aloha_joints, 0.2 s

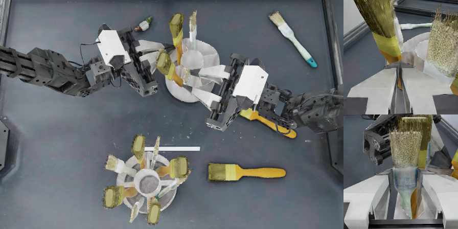R joints -10 7 55 20 -54 -18, 120 -46 148, 40 89 -20, 92 -38 14, 25. L joints 23 25 40 0 -58 0, 204 3 110, 41 -90 -12, -91 -42 1, 0. Camera -148 -4 822, 28 0 -96, -1 -100 0
[0.404, 0.430, 0.697, 0.005, -1.008, -0.005, 0.00, -0.177, 0.125, 0.968, 0.353, -0.934, -0.317, 0.41]

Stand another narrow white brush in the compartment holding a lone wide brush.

[0.400, 0.452, 0.723, 0.008, -0.974, 0.001, 0.00, -0.180, 0.121, 0.988, 0.356, -0.934, -0.319, 0.00]
